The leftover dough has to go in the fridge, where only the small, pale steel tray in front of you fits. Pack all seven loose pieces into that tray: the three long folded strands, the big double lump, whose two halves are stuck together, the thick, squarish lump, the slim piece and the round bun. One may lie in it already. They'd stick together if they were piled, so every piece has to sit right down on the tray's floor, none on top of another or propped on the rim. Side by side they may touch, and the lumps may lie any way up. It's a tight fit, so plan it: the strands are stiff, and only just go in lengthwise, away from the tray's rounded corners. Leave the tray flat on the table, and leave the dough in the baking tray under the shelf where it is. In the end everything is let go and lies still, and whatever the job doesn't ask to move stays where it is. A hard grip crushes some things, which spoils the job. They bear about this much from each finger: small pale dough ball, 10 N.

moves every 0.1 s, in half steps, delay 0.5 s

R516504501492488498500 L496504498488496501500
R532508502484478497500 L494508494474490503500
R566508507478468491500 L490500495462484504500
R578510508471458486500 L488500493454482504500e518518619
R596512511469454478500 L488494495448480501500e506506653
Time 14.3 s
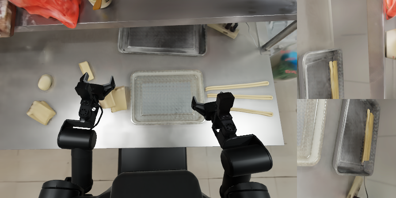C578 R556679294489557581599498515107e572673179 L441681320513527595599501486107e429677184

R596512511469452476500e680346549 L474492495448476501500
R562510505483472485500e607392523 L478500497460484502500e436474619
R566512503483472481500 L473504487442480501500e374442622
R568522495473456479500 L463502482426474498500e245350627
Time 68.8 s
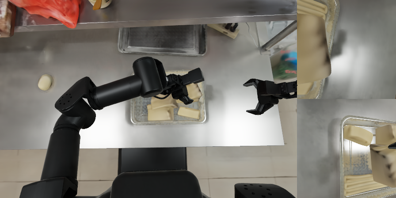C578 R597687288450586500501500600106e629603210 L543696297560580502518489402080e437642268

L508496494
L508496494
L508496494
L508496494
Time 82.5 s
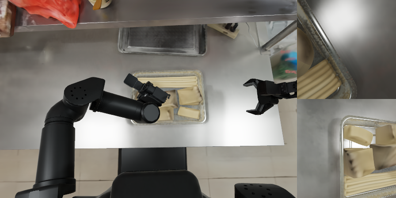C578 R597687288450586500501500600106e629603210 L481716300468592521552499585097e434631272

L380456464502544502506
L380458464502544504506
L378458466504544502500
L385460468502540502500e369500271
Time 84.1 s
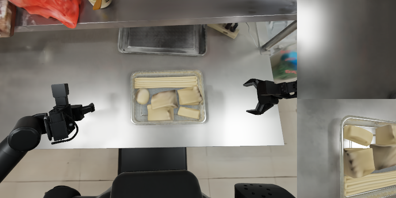C578 R597687288450586500501500600106e629603210 L418689282496590544600500508104e370626195

hold
hold
hold
hold
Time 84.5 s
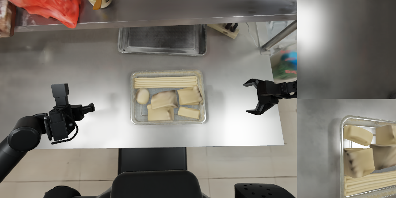C578 R597687288450586500501500600106e629603210 L418689282496590544600500508104e370626195

hold
hold
hold
hold
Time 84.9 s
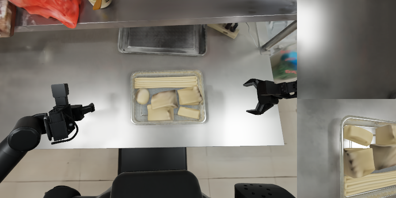C578 R597687288450586500501500600106e629603210 L418689282497590544600500508104e370626195

done
